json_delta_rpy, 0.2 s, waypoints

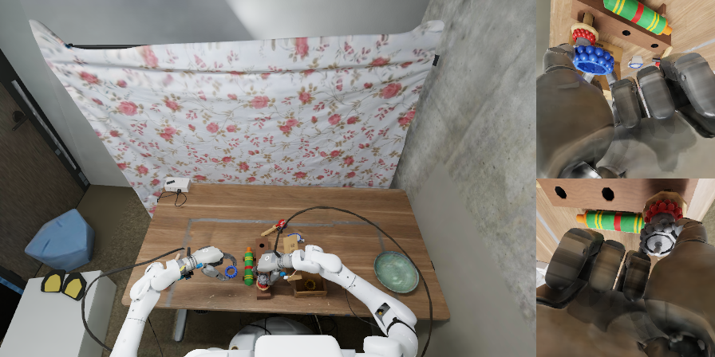R 389 72 147, -2 3 -100, -63 -77 -1, 45, tips -61 -136 235, -60 -193 236, -29 -144 135, -8 -146 131, 11 -151 124. L 386 214 212, -15 -45 -88, 94 -34 2, 48, tips -72 138 224, -74 199 225, -32 151 125, -12 153 123, 9 160 116. Camera -103 62 1332, 67 0 -75, 0 -100 0

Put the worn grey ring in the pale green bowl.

{"right": {"position": {"x": 0.4, "y": 1.0, "z": 3.6}, "rotation": {"roll": 0.5, "pitch": -0.2, "yaw": 0.1}, "grip": 0.00, "middle": {"middle_x": 0.0, "middle_y": -0.1, "middle_z": -0.1}}, "left": {"position": {"x": 0.1, "y": 0.0, "z": 0.0}, "rotation": {"roll": -0.1, "pitch": -0.1, "yaw": -0.1}, "grip": 0.01, "thumb": {"thumb_x": -0.1, "thumb_y": -0.2, "thumb_z": 0.0}, "index": {"index_x": 0.1, "index_y": -0.1, "index_z": 0.0}}}
